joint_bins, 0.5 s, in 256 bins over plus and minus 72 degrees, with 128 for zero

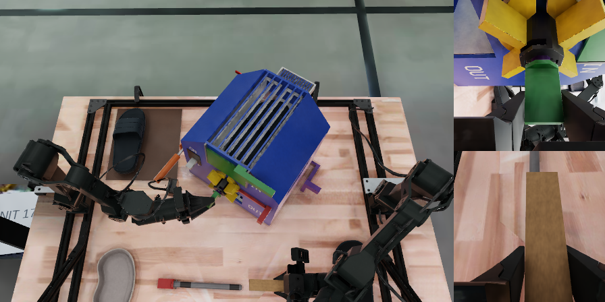R joints 51 103 54 -10 33 41, -237 -130 59, 3 70 -71, 100 -3 1, 28. L joints -16 99 24 74 -28 -89, -39 49 159, 20 -98 -3, -2 -3 100, 26. Camera -299 -2 1020, 43 1 -90, 1 -100 -1

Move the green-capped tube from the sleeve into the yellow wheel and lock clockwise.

128 135 123 140 128 128 39 129 128 129 127 129 128 37
